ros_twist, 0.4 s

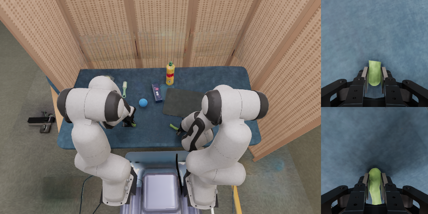R 313 -128 26, 19 24 -95, -79 62 0, 16. L 353 204 23, -9 -29 -95, -96 29 0, 17. Camera -188 -21 1163, 51 2 -86, 3 -100 -1

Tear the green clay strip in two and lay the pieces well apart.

right_twist: {linear: {x: 0.002, y: 0.001, z: -0.002}, angular: {x: 0.00, y: 0.00, z: 0.00}}
right_gripper: {position: 0.038}
left_twist: {linear: {x: 0.000, y: 0.000, z: 0.000}, angular: {x: 0.00, y: 0.00, z: -0.01}}
left_gripper: {position: 0.038}
